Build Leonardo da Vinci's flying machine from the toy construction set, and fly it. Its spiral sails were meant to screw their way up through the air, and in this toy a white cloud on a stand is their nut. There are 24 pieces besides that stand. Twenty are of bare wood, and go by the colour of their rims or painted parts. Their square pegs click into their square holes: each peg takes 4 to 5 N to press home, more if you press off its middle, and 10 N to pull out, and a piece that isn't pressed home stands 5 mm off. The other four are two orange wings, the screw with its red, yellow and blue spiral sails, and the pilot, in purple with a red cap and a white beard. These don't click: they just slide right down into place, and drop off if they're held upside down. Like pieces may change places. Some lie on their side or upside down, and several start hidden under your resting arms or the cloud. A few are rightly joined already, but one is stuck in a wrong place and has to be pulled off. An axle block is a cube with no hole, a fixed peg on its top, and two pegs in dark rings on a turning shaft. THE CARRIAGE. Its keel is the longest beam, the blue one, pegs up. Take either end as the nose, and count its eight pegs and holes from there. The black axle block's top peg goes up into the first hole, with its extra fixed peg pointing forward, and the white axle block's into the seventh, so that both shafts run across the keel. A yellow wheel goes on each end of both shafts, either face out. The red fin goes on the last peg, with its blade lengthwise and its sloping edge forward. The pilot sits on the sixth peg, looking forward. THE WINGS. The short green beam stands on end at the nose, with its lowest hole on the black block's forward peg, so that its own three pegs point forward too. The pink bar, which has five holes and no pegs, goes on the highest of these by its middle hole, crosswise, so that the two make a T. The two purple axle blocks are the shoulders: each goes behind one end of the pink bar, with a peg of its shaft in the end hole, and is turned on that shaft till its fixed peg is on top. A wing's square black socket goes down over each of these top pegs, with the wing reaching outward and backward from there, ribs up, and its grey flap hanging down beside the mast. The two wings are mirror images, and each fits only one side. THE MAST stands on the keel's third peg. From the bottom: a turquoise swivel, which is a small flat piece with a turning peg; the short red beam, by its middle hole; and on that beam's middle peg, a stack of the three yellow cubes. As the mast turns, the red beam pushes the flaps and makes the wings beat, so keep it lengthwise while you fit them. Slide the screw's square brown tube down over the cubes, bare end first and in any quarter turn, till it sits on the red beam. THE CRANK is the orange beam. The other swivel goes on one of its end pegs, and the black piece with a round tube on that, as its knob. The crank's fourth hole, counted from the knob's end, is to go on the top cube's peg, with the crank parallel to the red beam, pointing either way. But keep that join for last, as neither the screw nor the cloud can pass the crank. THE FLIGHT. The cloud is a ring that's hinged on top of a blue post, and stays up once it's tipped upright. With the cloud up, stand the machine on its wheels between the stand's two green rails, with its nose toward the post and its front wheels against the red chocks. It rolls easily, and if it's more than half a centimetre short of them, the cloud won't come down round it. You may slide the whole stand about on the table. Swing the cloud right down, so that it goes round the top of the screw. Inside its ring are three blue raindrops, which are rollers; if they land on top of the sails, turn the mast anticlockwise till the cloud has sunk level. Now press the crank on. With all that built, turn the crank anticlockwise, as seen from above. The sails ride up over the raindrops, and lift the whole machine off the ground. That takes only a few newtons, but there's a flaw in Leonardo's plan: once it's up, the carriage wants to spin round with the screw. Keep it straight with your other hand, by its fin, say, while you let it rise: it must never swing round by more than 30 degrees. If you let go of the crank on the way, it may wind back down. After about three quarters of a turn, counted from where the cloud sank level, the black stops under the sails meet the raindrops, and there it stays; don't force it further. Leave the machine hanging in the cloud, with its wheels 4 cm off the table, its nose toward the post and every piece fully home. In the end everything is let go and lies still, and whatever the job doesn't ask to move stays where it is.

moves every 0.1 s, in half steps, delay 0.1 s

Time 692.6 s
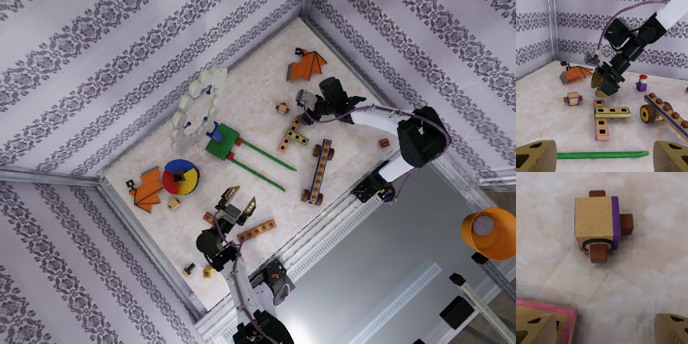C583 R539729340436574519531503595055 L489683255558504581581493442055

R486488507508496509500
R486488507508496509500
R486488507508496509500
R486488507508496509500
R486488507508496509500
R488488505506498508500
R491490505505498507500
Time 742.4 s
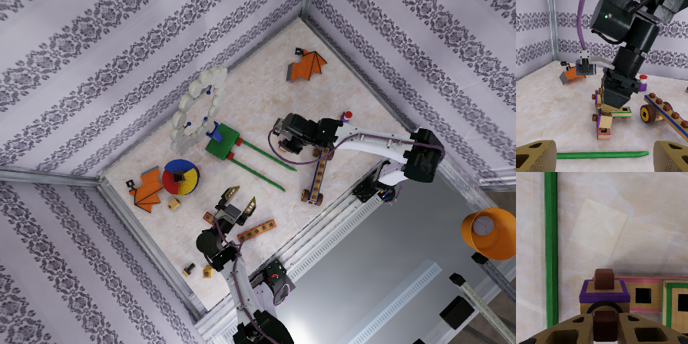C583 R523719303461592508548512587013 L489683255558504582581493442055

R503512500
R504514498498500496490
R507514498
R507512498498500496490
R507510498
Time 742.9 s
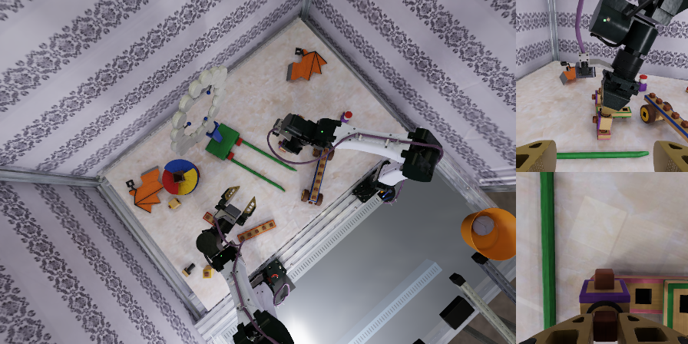C583 R524720303462592508548512587013 L489683255558504582581493442055

R511510499498500496490
R516512500498500493490
R521512500498500493490
R526514501499500492490
R530514502499500492490
R534514503498502490490
R537516502498502490490
R540516502499500489490
R540516499497500487490
R538516498497500487490
R538516498497500487490
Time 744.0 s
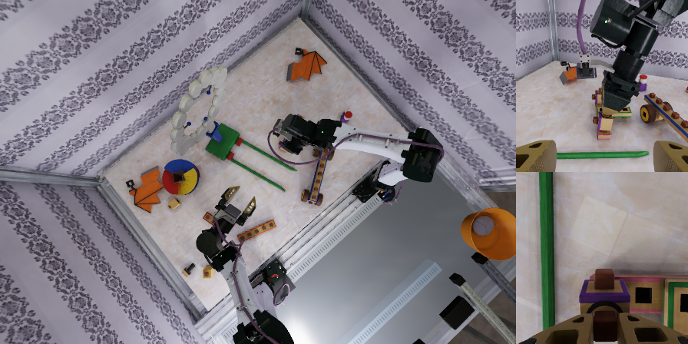C583 R524720303462592508548512587013 L489683255558504582581493443055

R537516500497500487490
R540516499497500487490
R540516499497500487490
R537516500497500487490
R538516498497500487490
R538516498497500487490
R541516501497500487490
R546514502497500487490
R547514503497500487490
R550512503496500486490
R551512504496500486490
R553510505497500485490
R551510504499500486490
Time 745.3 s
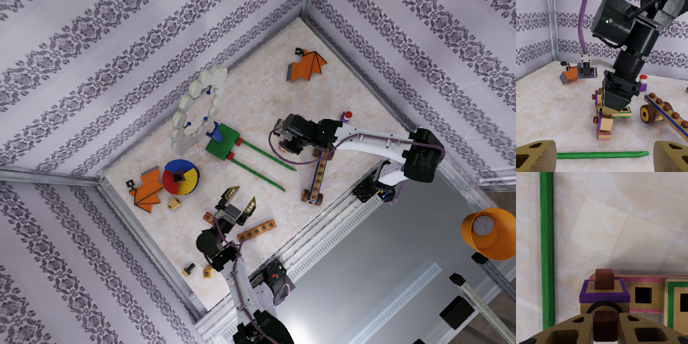C583 R524720303461592508548513587013 L489683255558504582581493443055

R549510504499500486490
R544508503499500486490
R541504503499500489490
R540504502499500489490
R539504504499500489490
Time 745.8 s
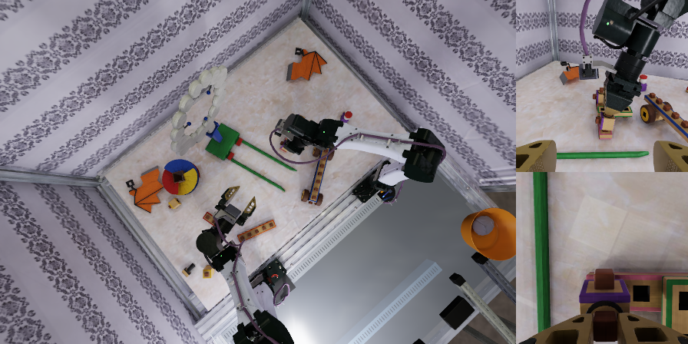C583 R525721303462592508548512587013 L489683255558504582581493443055

R540504502499500489490
R540504502499500489490
R541504503499500489490
R540504502499500489490
R541504503499500489490
R541504503499500489490
R541504503499500489490
R541504503499500489490
R541504503499500489490
R534502503499500489490
R526502501498500490490
R515502497498500493490
R511502496
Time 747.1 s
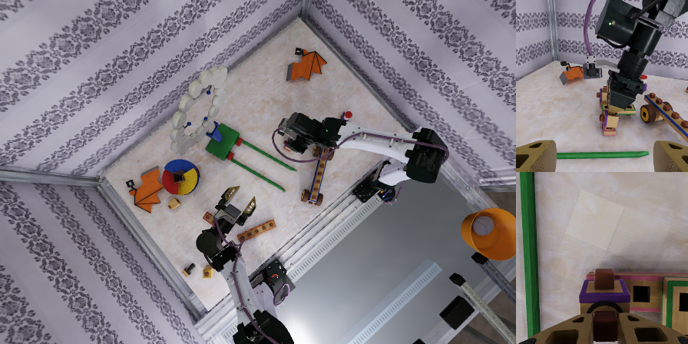C583 R529722304465593508549511587013 L489683255558504582581493443055

R511502496
R511502496
R511502496
R511502496
R511502496
R510502498
R507502498
R504500498
R504500498
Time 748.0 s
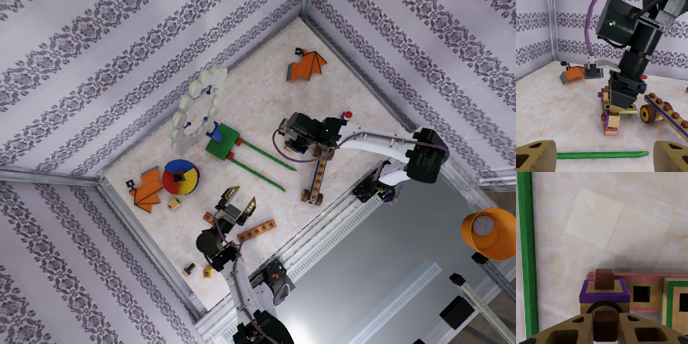C583 R530722304466594508549511587013 L489683255558504582581493443055

R504500498
hold
hold
hold
hold
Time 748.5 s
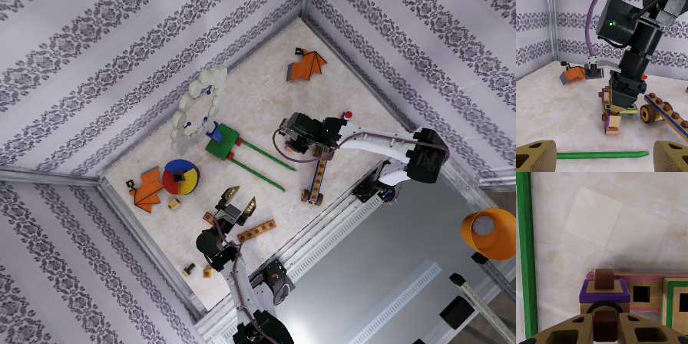C583 R530722304467594508549510587013 L489683255558504582581493443055

hold
R505508497500500494490
R511516493498500490490
R514520493499500486490
R515524492500500484490
R512526489501500483490
R508528491503500481490
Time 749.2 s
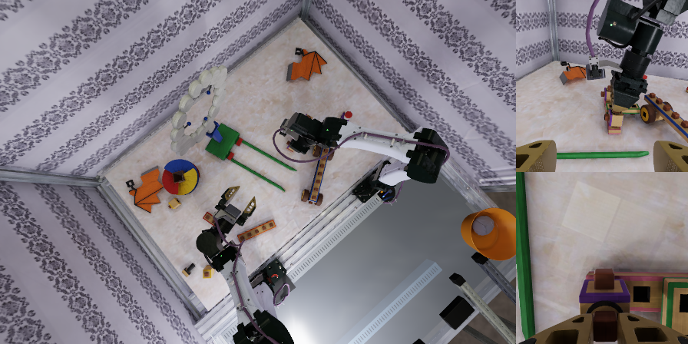C583 R532722303470595508550509586013 L489683255558504582581493443055

R504526493503500481490
R498526493503500484490
R498526493503500484490
R495526493504500485490
R492526494504500485490
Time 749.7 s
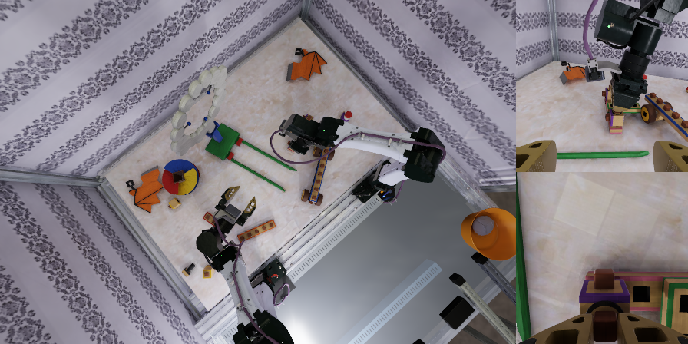C583 R532722303475596509549504587013 L489683255558504582581493443055

R492524494503500487490
R491524495503500490490
R487524497502500491490
R490522497501500493490
R490522497502502494490
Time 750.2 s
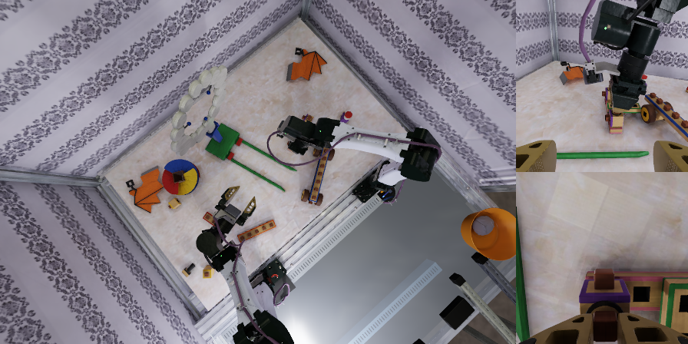C583 R532722303479597510549501587013 L489683255558504582581493443055

R502536491499502489490
R513550487496500483490
R523562482494500479490
R532570477492500475490
R531568479492500475490
